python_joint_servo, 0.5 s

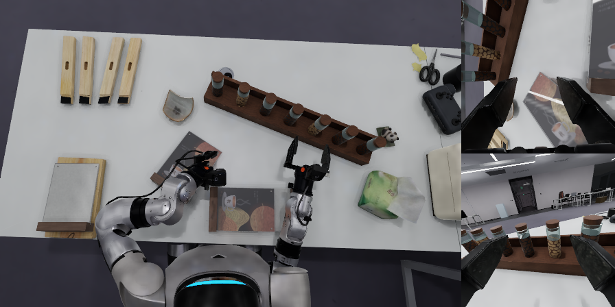R joints 9 -2 -16 -27 16 13 -2, 322 -257 153, 96 -25 9, -23 -96 -17, 85. L joints -45 41 -53 -42 5 69 -41, 283 2 104, 47 -50 -73, -84 -1 -54, 56. Camera 155 2 849, 20 -5 -98, -2 -100 5
right.servo_j([0.165, -0.026, -0.281, -0.470, 0.278, 0.233, -0.042])
right.gripper.move(0.085)
left.servo_j([-0.790, 0.707, -0.917, -0.726, 0.081, 1.202, -0.720])
left.gripper.move(0.056)

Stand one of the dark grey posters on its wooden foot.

left.servo_j([-1.028, 0.751, -1.123, -0.760, 0.075, 1.062, -0.909])
left.gripper.move(0.057)
